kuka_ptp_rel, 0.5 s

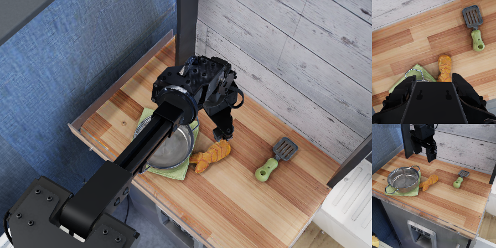R joints 12 6 17 -2 60 31, 316 62 110, 8 -1 -100, -31 -95 -1, 49. Camera 74 -101 769, 29 26 -92, 66 -75 0

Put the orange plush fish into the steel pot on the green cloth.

PTP_REL {A1 -3.89, A2 4.02, A3 1.32, A4 1.10, A5 -3.04, A6 5.68}
